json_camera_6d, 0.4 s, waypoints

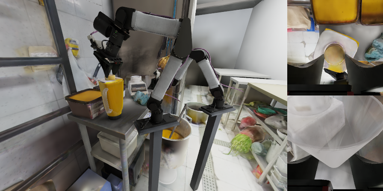R 67 -83 990, -83 -1 56, 54 -30 79, 71. L -172 -111 519, -52 69 51, 39 -34 86, 51. Camera 929, 0 -93 -36
{"right": {"position": [0.067, -0.083, 0.990], "rotation": [-0.160, -0.953, -0.258, 0.539, -0.303, 0.786], "gripper": 0.071}, "left": {"position": [-0.172, -0.111, 0.519], "rotation": [-0.763, -0.639, 0.094, 0.390, -0.340, 0.856], "gripper": 0.051}}

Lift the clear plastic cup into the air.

{"right": {"position": [0.075, -0.104, 0.976], "rotation": [-0.133, -0.954, -0.269, 0.541, -0.298, 0.787], "gripper": 0.030}, "left": {"position": [-0.172, -0.109, 0.520], "rotation": [-0.760, -0.643, 0.089, 0.386, -0.338, 0.858], "gripper": 0.011}}
